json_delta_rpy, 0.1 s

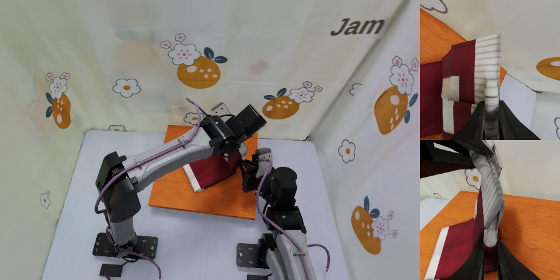R 250 -130 186, 78 53 -32, 46 -84 -28, 11. L 329 -93 243, 65 -13 -75, 40 -78 48, 11. Camera -116 -30 916, 52 1 -85, 7 -100 2

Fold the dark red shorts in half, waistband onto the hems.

{"right": {"position": {"x": -4.9, "y": 9.2, "z": 0.5}, "rotation": {"roll": -5.5, "pitch": -2.6, "yaw": 1.6}, "grip": 0.00}, "left": {"position": {"x": -8.1, "y": 16.0, "z": -3.5}, "rotation": {"roll": -1.5, "pitch": -0.5, "yaw": 0.0}, "grip": 0.00}}
